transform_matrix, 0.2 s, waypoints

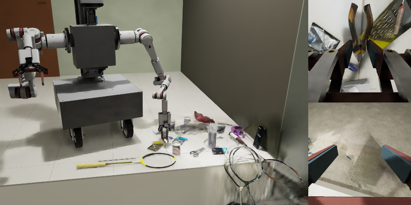R 723 -405 644, 77 -1 -64, -1 -100 1, 78. L 367 409 61, -1 2 -100, -20 -98 -2, 29. Base. Camera 1967 -372 977, -86 38 -34, 40 92 0
right matrix: 0.635 -0.013 0.772 0.723 -0.003 -1.000 -0.013 -0.405 0.772 0.006 -0.635 0.644; gripper: 0.078
left matrix: 0.980 -0.196 -0.010 0.367 -0.196 -0.980 0.020 0.409 -0.014 -0.018 -1.000 0.061; gripper: 0.029
base: 0.000 0.000 0.000

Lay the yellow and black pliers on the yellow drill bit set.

right matrix: 0.640 -0.009 0.769 0.723 0.004 -1.000 -0.016 -0.405 0.769 0.014 -0.640 0.644
left matrix: 0.981 -0.194 -0.004 0.350 -0.194 -0.981 0.012 0.363 -0.006 -0.011 -1.000 0.053; gripper: 0.010
